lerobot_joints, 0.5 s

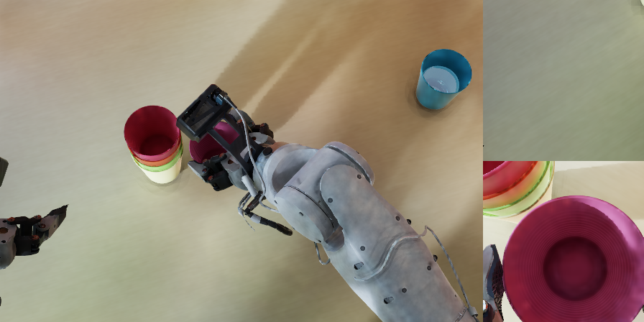R joints -63 -77 67 -89 -70 -8 53, 549 -84 111, 65 39 -65, 52 -85 0, 83. L joints 70 -69 -79 -103 60 -15 -59, 522 179 174, 66 -39 -64, -52 -86 0, 102. Camera 179 -12 1037, 34 -10 -94, -29 -96 0
{"right_j1.pos": -62.8, "right_j2.pos": -76.9, "right_j3.pos": 66.8, "right_j4.pos": -89.1, "right_j5.pos": -70.3, "right_j6.pos": -7.9, "right_j7.pos": 53.1, "right_grip.pos": 69, "left_j1.pos": 70.2, "left_j2.pos": -69.2, "left_j3.pos": -79.1, "left_j4.pos": -102.6, "left_j5.pos": 60.0, "left_j6.pos": -15.3, "left_j7.pos": -59.2, "left_grip.pos": 85}

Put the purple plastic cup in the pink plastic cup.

{"right_j1.pos": -56.1, "right_j2.pos": -77.5, "right_j3.pos": 69.4, "right_j4.pos": -100.3, "right_j5.pos": -66.2, "right_j6.pos": -4.9, "right_j7.pos": 70.2, "right_grip.pos": 54, "left_j1.pos": 70.2, "left_j2.pos": -69.2, "left_j3.pos": -79.1, "left_j4.pos": -102.6, "left_j5.pos": 60.0, "left_j6.pos": -15.3, "left_j7.pos": -59.2, "left_grip.pos": 85}
